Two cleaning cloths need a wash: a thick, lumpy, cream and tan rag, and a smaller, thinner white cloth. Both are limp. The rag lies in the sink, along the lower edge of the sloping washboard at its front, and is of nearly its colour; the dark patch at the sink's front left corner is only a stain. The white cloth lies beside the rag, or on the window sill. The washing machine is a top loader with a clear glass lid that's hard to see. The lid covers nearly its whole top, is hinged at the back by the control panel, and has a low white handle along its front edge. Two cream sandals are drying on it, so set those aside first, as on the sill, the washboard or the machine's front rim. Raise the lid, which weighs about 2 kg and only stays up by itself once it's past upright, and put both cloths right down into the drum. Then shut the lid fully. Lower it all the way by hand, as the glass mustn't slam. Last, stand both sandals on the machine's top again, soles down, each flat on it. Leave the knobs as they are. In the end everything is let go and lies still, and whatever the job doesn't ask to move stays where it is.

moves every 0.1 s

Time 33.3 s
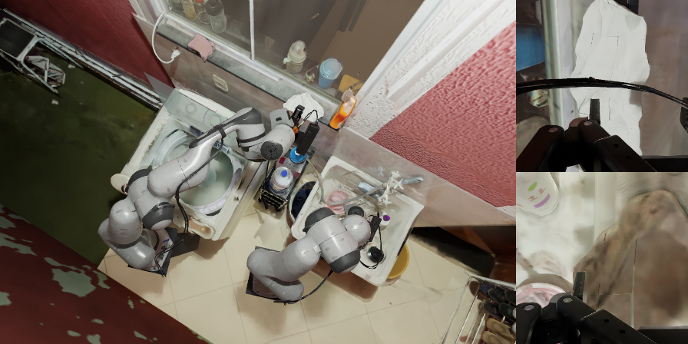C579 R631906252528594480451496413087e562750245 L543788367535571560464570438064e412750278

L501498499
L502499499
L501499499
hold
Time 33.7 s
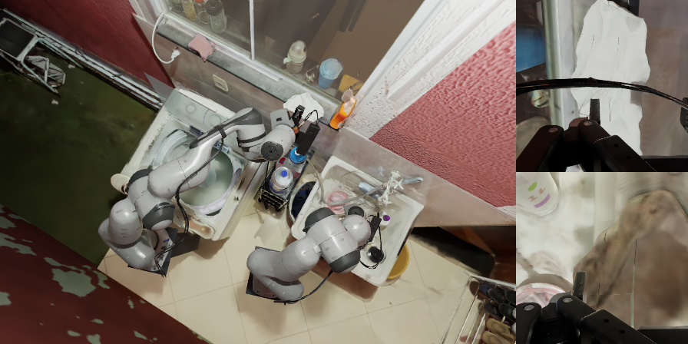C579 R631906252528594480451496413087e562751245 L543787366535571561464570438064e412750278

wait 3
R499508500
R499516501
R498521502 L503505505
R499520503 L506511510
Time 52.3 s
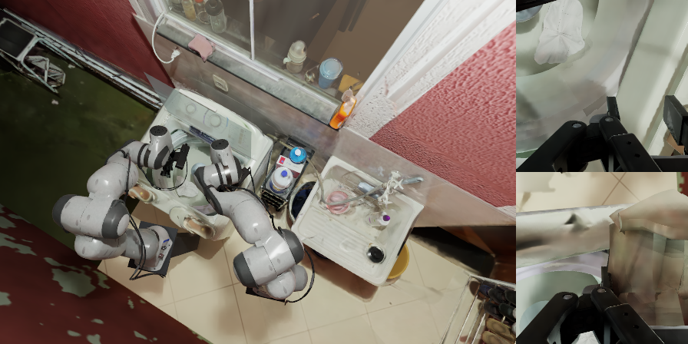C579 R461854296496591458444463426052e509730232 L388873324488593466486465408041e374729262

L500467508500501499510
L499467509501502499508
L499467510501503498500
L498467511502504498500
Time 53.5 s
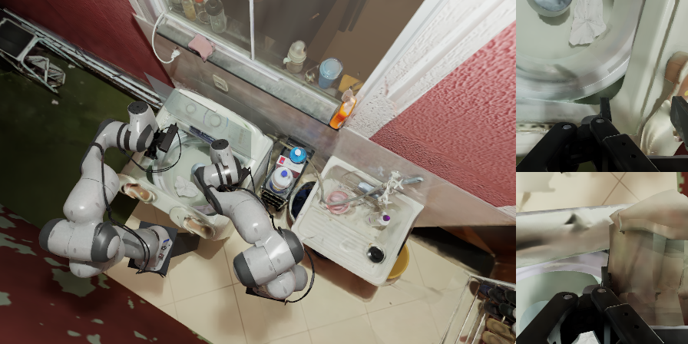C579 R461854296496591458444463426052e509730232 L385833341490597476472474407051e369726246

L497470515501503499500
L496470515501504499500
L497470515502504498500
R487505503499500500490 L497469515502503498500
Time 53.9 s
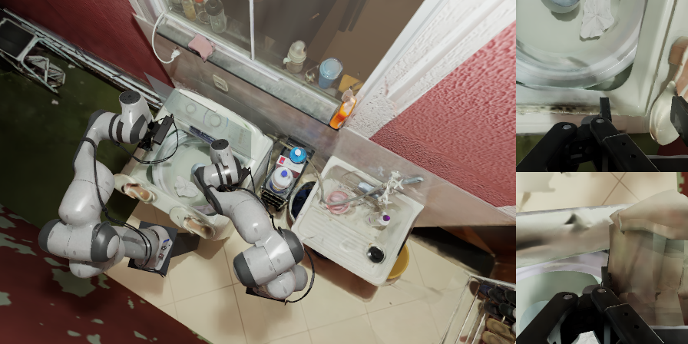C579 R461854296496591458444463426052e509731233 L384821347490597480467478408051e369726246

R474511506 L497469514502503498500
R465516508 L497469515501503498500
R468516509499500500490 L497470515501503498500
R471513509 L499471517501504498500
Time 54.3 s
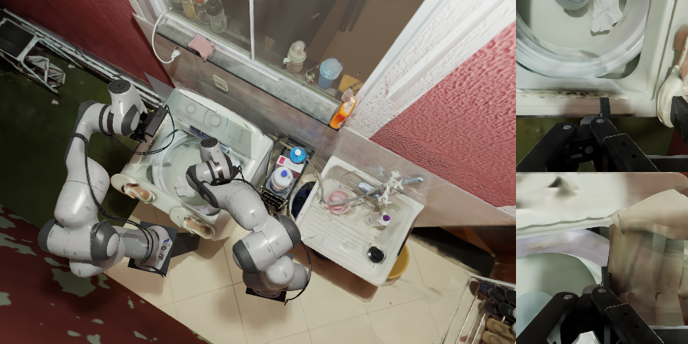C579 R448860299496590456444461427052e507735244 L382808353491598484463482409051e369726247

R470513509 L500471518502504498500
R469515508500499499490 L502472520502504498500
R469515508 L503473521501504498500
R470517508499500499490 L506476524501503498500
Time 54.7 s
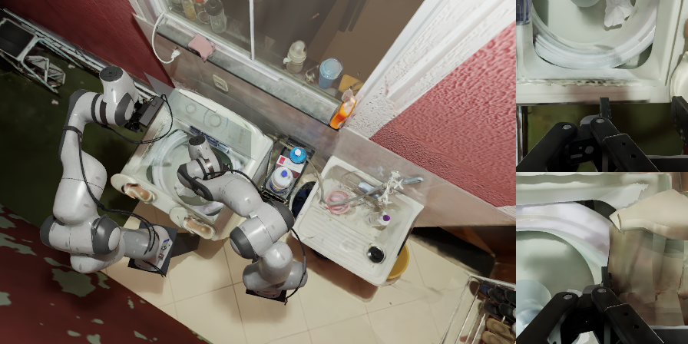C579 R436866302496589455444461427052e504742254 L383796362493599488458486411051e370727252

R473519508 L507477526501503498500
R475522506499500500490 L509480527501503498500
R475524506 L511481527
R479527504 L513484529500502499500
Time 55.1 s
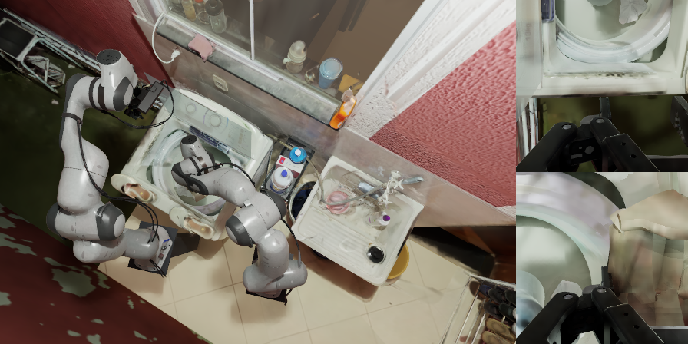C579 R425876304496588453445459427052e499751263 L386788373494599490455488412051e372729262

R482530503500500499490 L515485529
R486531502 L516488529501502499500
R487532502 L516489529
R491533500 L517490530501502498500
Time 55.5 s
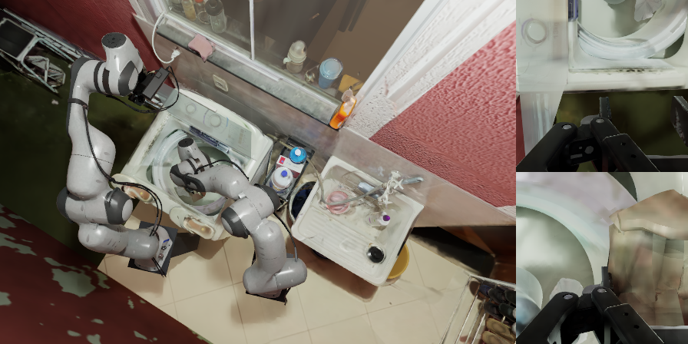C579 R420889304497588453444459428052e495760270 L392784385494600492453490412051e375734275

R494533498 L517489530
R496533498 L517490530500502499500
R496533498 L517490530500502499500
R496534498 L515499527
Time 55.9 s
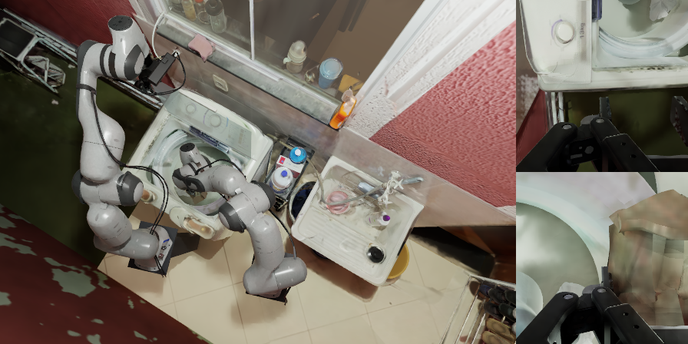C579 R419903303497588453444459428052e491768274 L398780397495600493451492413051e379743289

R497534497 L512508522500502499500
R497534498 L509518514
R497533498 L507522508
R496534498 L503519502
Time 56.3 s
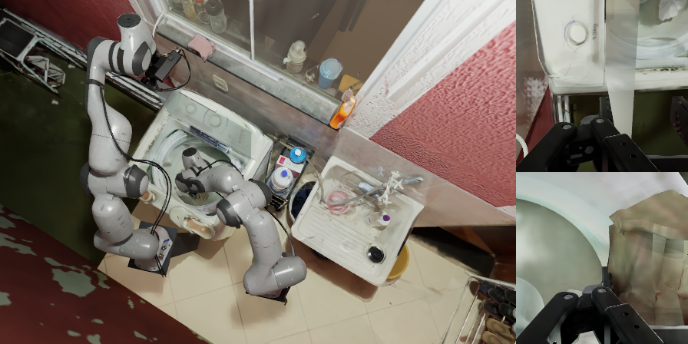C579 R418918301497588453444459428052e488777278 L401787403496600493450492414051e380748295

R496534497 L501515499
R497534498 L501507498
R497533498 L501506499
R497533498 L502503500500500499460
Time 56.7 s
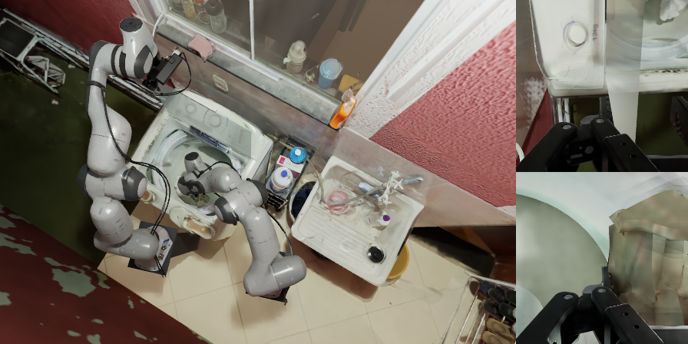C579 R418932299497588453444459428052e485787280 L401791402496600493450492414049e380746293

R496534498 L502501500500500499460
R496534498 L502499500500500499460
R496534498 L501500500500500500462
R496530499 L502501500500501500471
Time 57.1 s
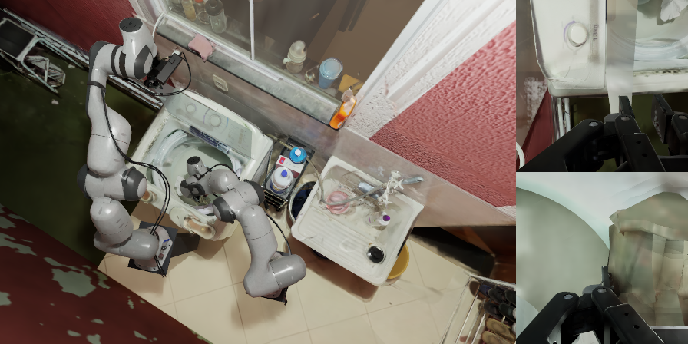C579 R417946297497588453444460428052e482798281 L401791402496600493450492414021e380746293

R497525499 L501501500500501500479
R497520500 L501500500500501500479
R498510500 L501500500500500500479
R498509501
